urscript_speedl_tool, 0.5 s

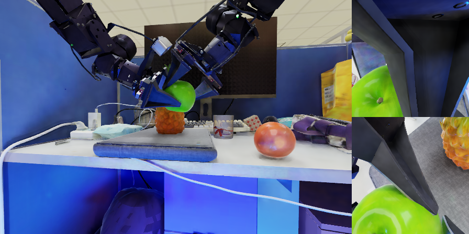R 8 -49 379, -69 65 31, 64 36 68, 77. L 5 -41 378, 92 39 6, -13 43 -89, 80. Camera 99, 0 2 100, 100 0 0

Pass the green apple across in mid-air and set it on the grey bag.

speedl(in_tool([0.000, 0.000, 0.000, 0.00, 0.00, 0.00]), a=5) # right
rq_move(0) # right
speedl(in_tool([0.000, 0.000, 0.000, 0.00, 0.00, 0.00]), a=5) # left
rq_move(75) # left
